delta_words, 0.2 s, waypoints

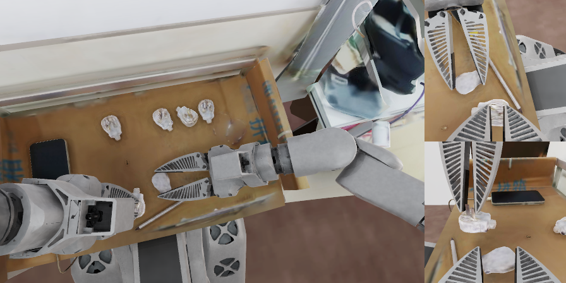R -21 542 32, -85 50 -14, -17 0 99, 44. L -80 499 -19, 36 93 0, 1 0 -100, 16. Camera 588, 15 96 23, 99 -15 0

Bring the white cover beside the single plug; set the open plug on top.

R tipaway 0 close 4 L right 1 up 5 away 1 tipaway 0 close 4
